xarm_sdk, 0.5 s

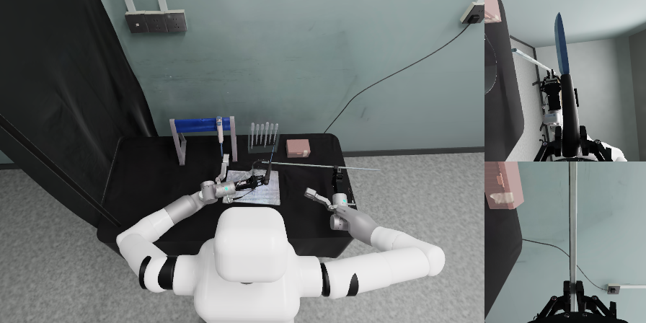R 510 -390 173, 100 -4 0, 0 -1 100, 8. L 417 -70 225, 28 -96 1, -10 -2 99, 23. Camera -136 5 1222, 54 2 -84, 3 -100 0
right.set_servo_cartesian([509.6, -390.0, 172.8, 89.8, -0.5, 87.6])
right.set_gripper_position(97)
left.set_servo_cartesian([417.1, -70.1, 224.8, 89.5, -6.0, 16.3])
left.set_gripper_position(284)

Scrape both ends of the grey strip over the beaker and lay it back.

right.set_servo_cartesian([509.5, -390.0, 172.8, 89.8, -0.5, 87.6])
right.set_gripper_position(0)
left.set_servo_cartesian([413.1, -131.6, 207.6, 89.3, -6.0, 16.2])
left.set_gripper_position(153)
